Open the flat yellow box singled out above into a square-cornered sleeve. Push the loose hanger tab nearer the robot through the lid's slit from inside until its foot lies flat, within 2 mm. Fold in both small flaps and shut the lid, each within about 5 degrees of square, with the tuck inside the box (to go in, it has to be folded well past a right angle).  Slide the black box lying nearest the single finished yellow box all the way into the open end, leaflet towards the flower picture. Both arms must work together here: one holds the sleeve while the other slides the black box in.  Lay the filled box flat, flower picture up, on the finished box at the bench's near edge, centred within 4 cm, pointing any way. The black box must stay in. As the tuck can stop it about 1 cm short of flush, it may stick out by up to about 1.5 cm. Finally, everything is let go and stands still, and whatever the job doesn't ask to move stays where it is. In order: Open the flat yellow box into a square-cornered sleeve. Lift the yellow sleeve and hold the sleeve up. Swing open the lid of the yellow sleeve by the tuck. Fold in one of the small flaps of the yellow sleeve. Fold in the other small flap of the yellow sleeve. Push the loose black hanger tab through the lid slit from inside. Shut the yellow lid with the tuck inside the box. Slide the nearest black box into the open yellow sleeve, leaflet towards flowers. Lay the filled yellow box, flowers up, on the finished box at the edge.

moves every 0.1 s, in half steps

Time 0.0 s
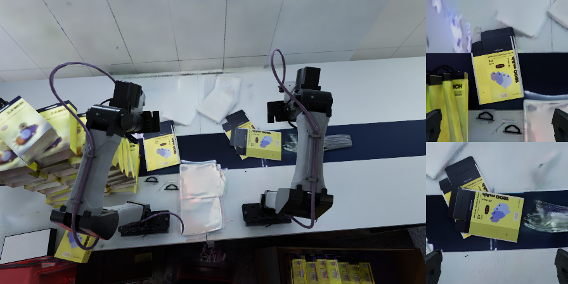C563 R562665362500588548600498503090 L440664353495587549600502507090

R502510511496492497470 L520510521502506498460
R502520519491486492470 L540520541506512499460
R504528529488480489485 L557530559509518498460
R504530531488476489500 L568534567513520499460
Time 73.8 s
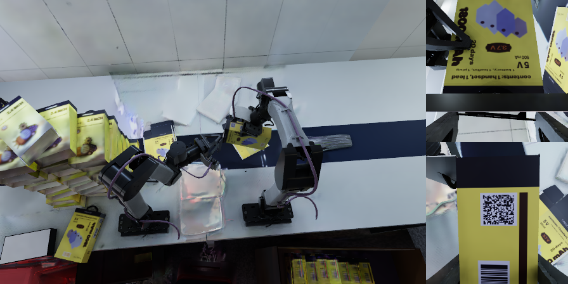C563 R529694363457590507520502598044 L507700356585508552493600497061

R502502498
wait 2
L500496500
L500494500
L500492500
L502490500
L504488499
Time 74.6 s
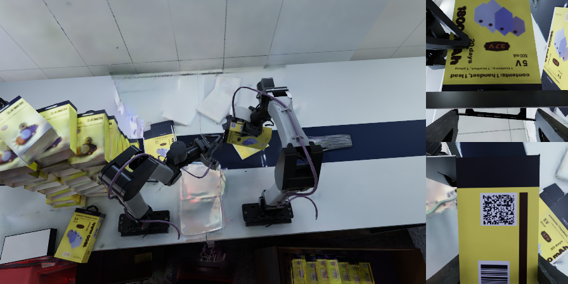C563 R529694363458590507520502598044 L507700356585509552492600496061

L509488498
L511488498
L513486499
L514486501
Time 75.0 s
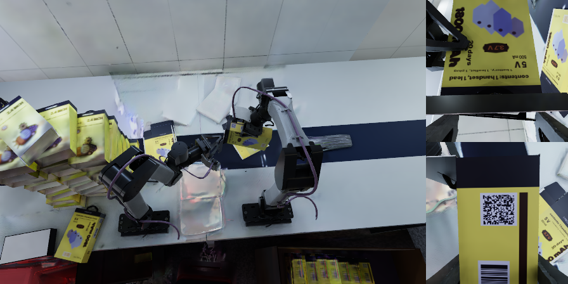C563 R530695362458591506520503598044 L508701356585510553492600495061

L516486499
L512486501
R496500501 L510488500
L505490503
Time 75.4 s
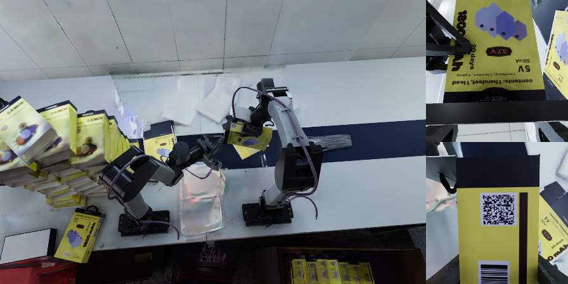C563 R530695362458591506520503598044 L509700355585509553492600496061

L504492503
L504492503
L504492503
L504492503
L504492501
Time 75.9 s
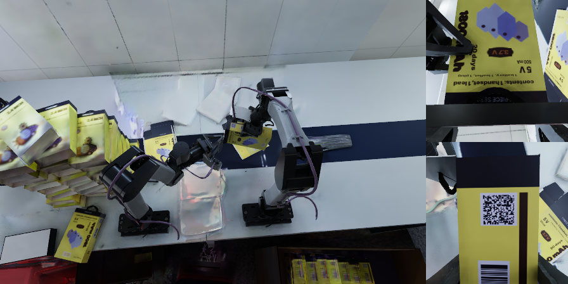C563 R530695363458591507520502598044 L509700356584509553492600496061

L504494501
L504494501
L502494498
L502494498
L502494498
L502494498
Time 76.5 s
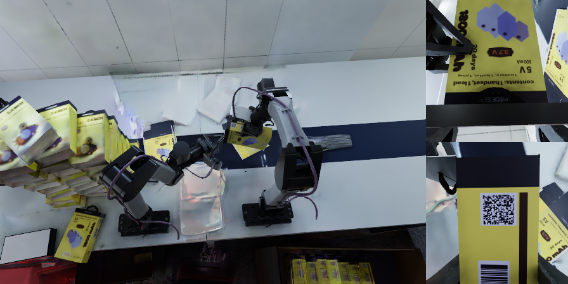C563 R530695363458590507521502598044 L509700356584509553492600496061

L502494498
L502494500
L502494500
L502494500
L504496499
L506496499
L508496500
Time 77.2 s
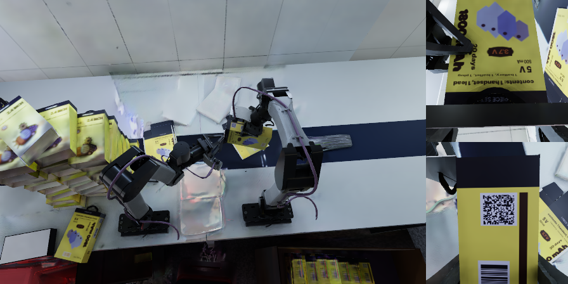C563 R530695363458590507521502598044 L509700356584509554492600496061

L511496498
L511496498
L511496498
R496500497 L509496498
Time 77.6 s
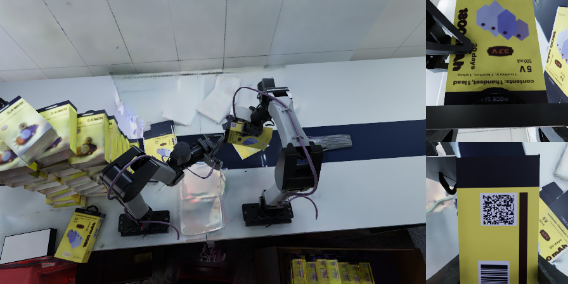C563 R530695363458590507521502598044 L509700356583509555492600496061

R496500497 L509496498
R496500497 L509496498
R497500495 L509496496
R497500495 L509496496
R497500495 L509496496
R497500495 L509496496
R495500495 L507496495
R495500495 L507496495
R495500495 L507496495
R495500495 L507496495
R495500495 L503496496
R495500495 L498498498
R495500495
R497500495
R497500495
R497500495
R495500495
R495500495
R497500495
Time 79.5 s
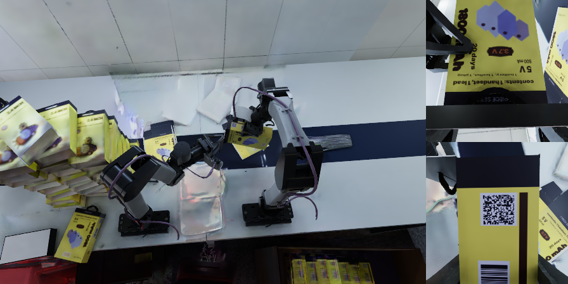C563 R530695363458590507521502598044 L510700356584509554492600496061

R496498497
R496498497
R496498497
R496498497
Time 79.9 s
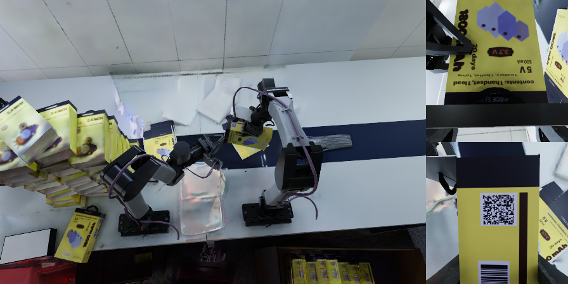C563 R530695363458590507521502598044 L510700356584509553492600496061

R496498497
hold
R496498497
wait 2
L498498500500500500514
L498498500502500500511
L500500500500500500506
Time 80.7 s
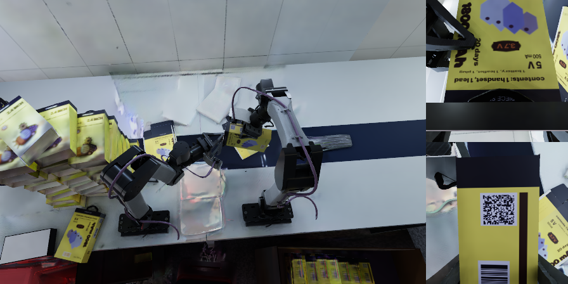C563 R529695360457590503519506598044 L509698357584506554494600498072

R507498516506504499490 L501506496
R508498520508504500490 L501510494
R508498520508504500490 L501510494
R508498520508504500490 L492510498
R508498520508504500490 L484510501
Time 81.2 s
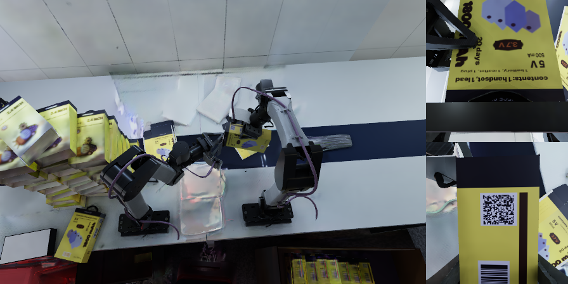C563 R528695360457590503519506598044 L509698357584506554494600498072

R506498518508502500490 L482510500
R505500515506502499490 L478510499
R506500511506502499490 L476510497
R507500508 L474510499
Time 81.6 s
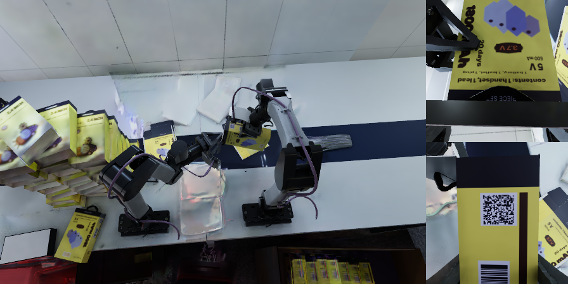C563 R528694362455589505519504598044 L508698357585505552494600499072

R507502504 L474512497495500503500
R508502500 L478514497495512503500
R509504498499500494490 L480516496493526503500
R509504496497500493490 L482516498493536503500
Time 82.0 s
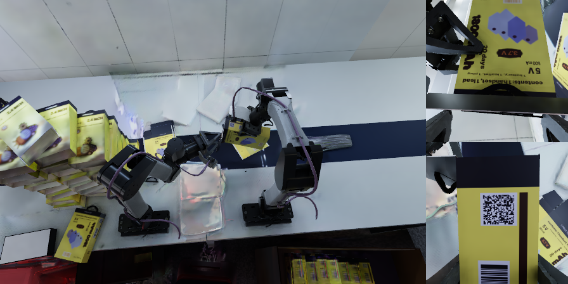C563 R528694363454589507519502598044 L506697357589505545495600499072

R509504494497500493490 L490516500493542503500
R509504494497500493490 L495518497493546503500
R508504493497500493490 L495520493493548503500
R508504493497500495490 L494520491491550502500
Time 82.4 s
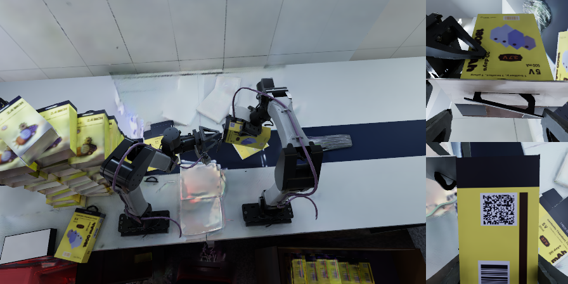C563 R528694363456589507519501598044 L506697358597504524496600501072

R505502495 L492518490491550502500
R503502496 L492518490491550502500
L490518490491548502500
L490518490491534502500
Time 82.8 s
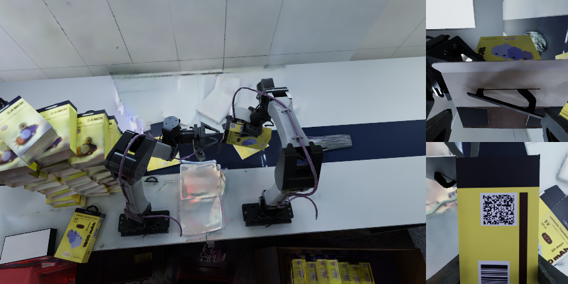C563 R529694362457590506519503598044 L507697358600503499497600502072

L488518489491520504500
L489518492489508504500
R499500506 L489516496489502504500
R499500506 L489516502491498504500
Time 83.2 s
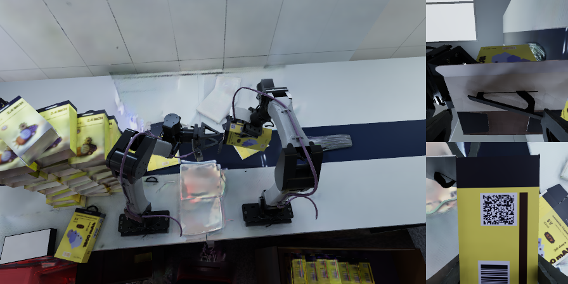C563 R529695362457590505519504598044 L506697357600503491497600502072

R499500506 L489516504491498504500
R499498506 L491516504491496504500
R497498505 L492512507493496503500
R497498504 L495510505493496503500
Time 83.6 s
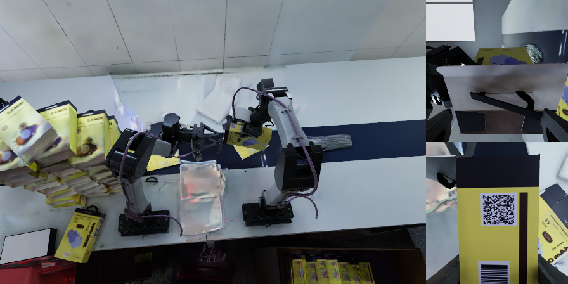C563 R529695362457590506519503598044 L505698357600504491496600500072

R496498501 L497508504496496501500
L500508502
L500506502
L500506502
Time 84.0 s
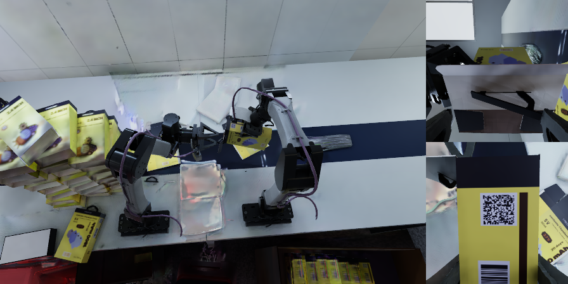C563 R529695362457590506519502598044 L505698357600504491496600499072

L500506502
L500504502
hold
hold
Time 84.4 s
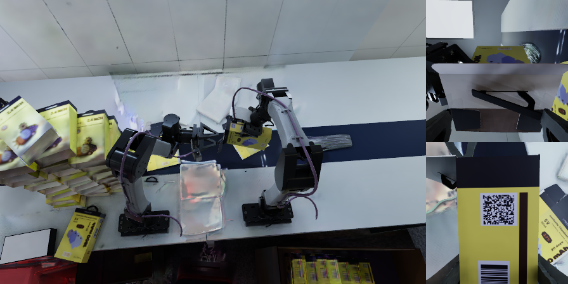C563 R529695362457590506519502598044 L505699357600504492495600498072

hold
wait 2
L502500498
L505500497
L507500497
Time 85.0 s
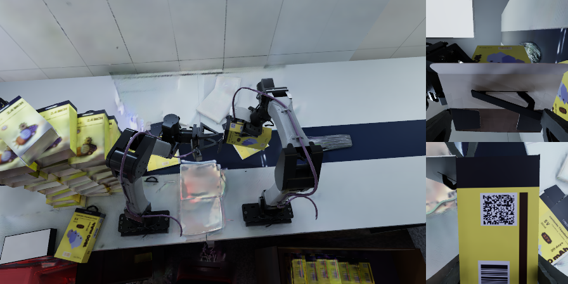C563 R529694362457590506519502598044 L505699357600504493496600498072

L509500496
L509500494
L509500494
L511500494
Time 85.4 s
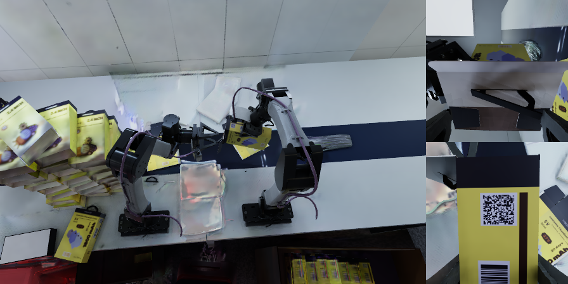C563 R529694362457590506519502598044 L505699358600504494496600498072

L514500493
L512500492
L509500494
L507500495
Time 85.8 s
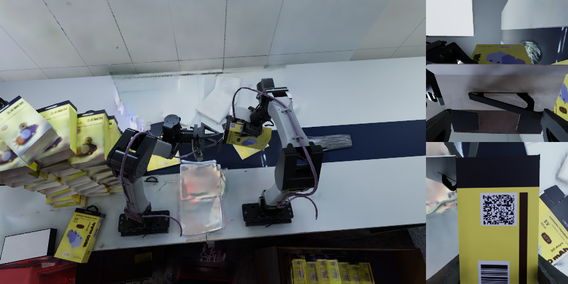C563 R529694362457590507519502598044 L506699357600504494496600498072

L505500495
L505500495
L503498496
hold
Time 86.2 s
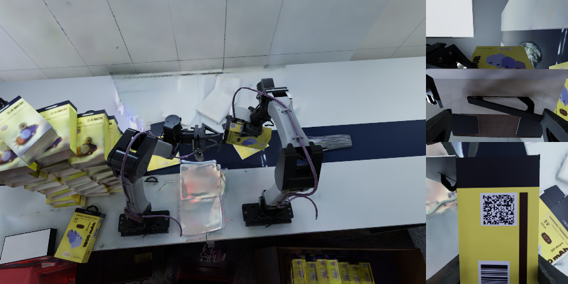C563 R529694362457590507519502598044 L507699357600504493496600498072

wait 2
L500498498500500500494
L502498498500500500494
L502498498500500500494
hold
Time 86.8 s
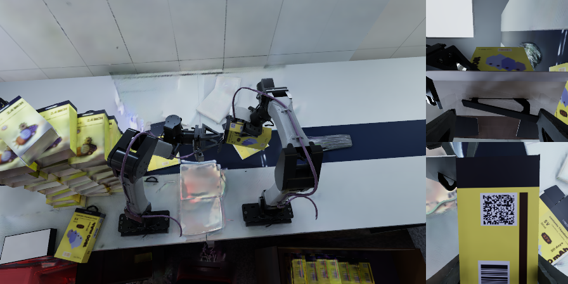C563 R529694362457590507519502598044 L507699357600504493496600498065

L502500498
L504500499
L507500497
L507500497
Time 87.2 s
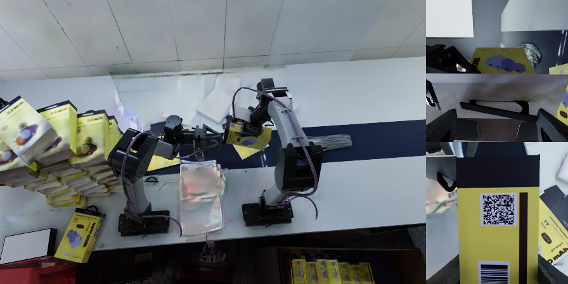C563 R529694362457590507519502598044 L508699356600504493495600497064

L507500497
L506500499
hold
hold
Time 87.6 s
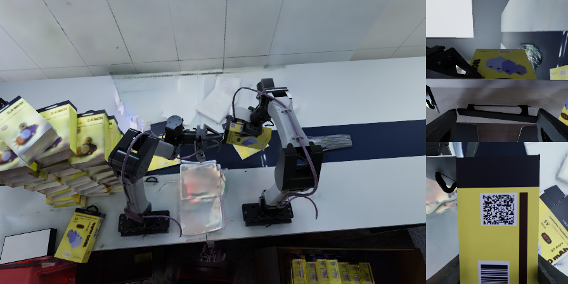C563 R529694362457590507519502598044 L509699356600504493495600498064

hold
hold
L500500500500500500504
L500502498
L503502496
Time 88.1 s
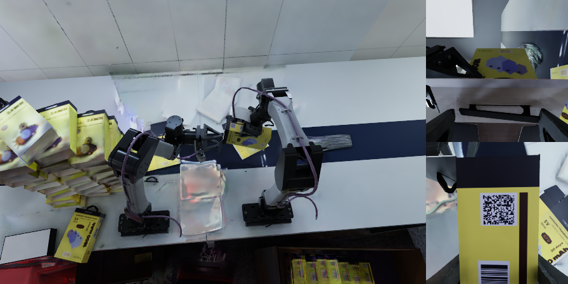C563 R529694362457590507519502598044 L509699356600504493496600498067

L503502496
L503502495
L503502496
hold
